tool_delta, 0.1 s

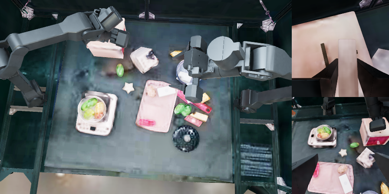R 89 599 197, -78 62 10, 14 1 99, 86. L -145 790 429, 16 87 46, 94 0 -34, 22. Camera 925, 0 98 19, 100 0 0

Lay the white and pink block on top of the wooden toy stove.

R500500500500500500501 L499500503500500500494
